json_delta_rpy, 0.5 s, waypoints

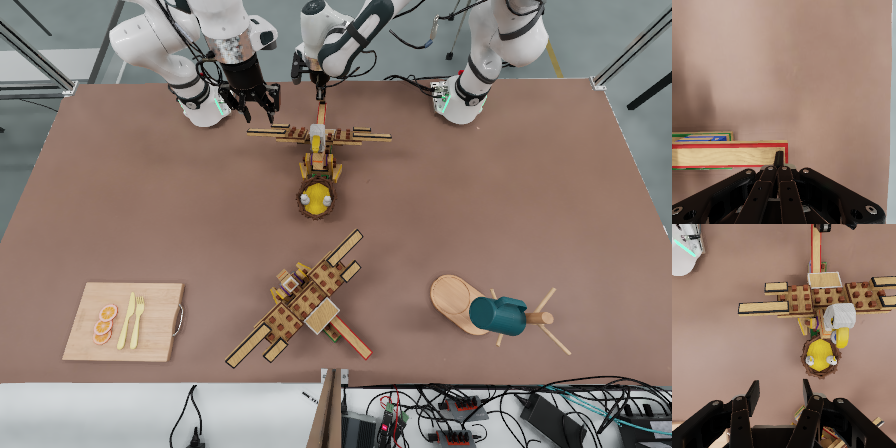R 332 -178 374, 7 0 -100, 7 100 1, 57. L -8 -40 79, -1 1 -100, -100 7 1, 0. Camera 827 28 939, -34 -2 -94, 0 100 -2

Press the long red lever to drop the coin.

{"right": {"position": {"x": 1.0, "y": -47.2, "z": 3.9}, "rotation": {"roll": -0.5, "pitch": 0.4, "yaw": 0.1}, "grip": 0.63}, "left": {"position": {"x": -2.3, "y": -3.0, "z": -16.9}, "rotation": {"roll": -0.6, "pitch": -0.6, "yaw": 0.4}}}
